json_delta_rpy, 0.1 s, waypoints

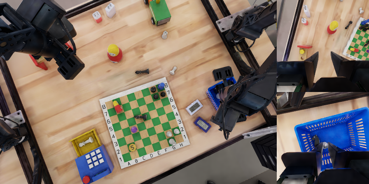R -193 -299 42, -5 -25 -97, -98 20 -1, 13. L 137 132 186, 9 -23 -97, -95 -31 -2, 33. Camera -115 16 704, 10 -5 -99, -42 -91 0

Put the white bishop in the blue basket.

{"right": {"position": {"x": 0.2, "y": -0.3, "z": -1.8}, "rotation": {"roll": -0.1, "pitch": -0.1, "yaw": -0.1}, "grip": 0.00}, "left": {"position": {"x": -0.3, "y": -0.5, "z": 0.0}, "rotation": {"roll": -0.7, "pitch": 0.4, "yaw": 0.1}}}
